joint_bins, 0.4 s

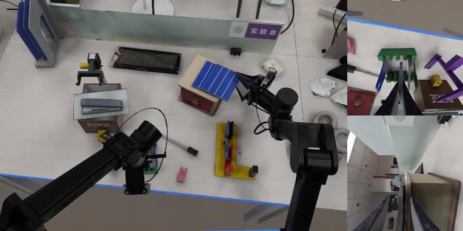R joints -4 130 69 63 -49 91, 555 -217 118, 72 69 0, -1 1 -100, 40. L joints -39 94 73 -58 -10 136, 274 111 98, 22 1 -98, -6 100 0, 6. Camera 1 0 953, 44 0 -90, -1 -100 -1

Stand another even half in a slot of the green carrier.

128 128 128 128 128 128 117 127 128 124 132 128 127 0
